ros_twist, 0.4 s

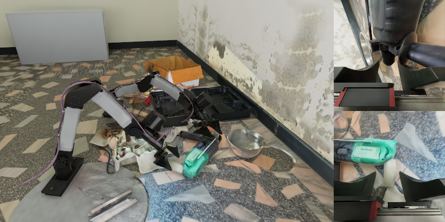R 455 -195 52, 81 -18 -56, -34 -92 -18, 75. L 648 39 48, 51 -64 -57, -56 25 -79, 58. Camera 523 -958 729, -12 87 -48, 99 13 0

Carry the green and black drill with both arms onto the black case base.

right_twist: {linear: {x: 0.008, y: -0.002, z: -0.018}, angular: {x: 0.00, y: 0.00, z: 0.00}}
right_gripper: {position: 0.076}
left_twist: {linear: {x: 0.015, y: -0.016, z: -0.016}, angular: {x: 0.00, y: -0.03, z: 0.00}}
left_gripper: {position: 0.059}
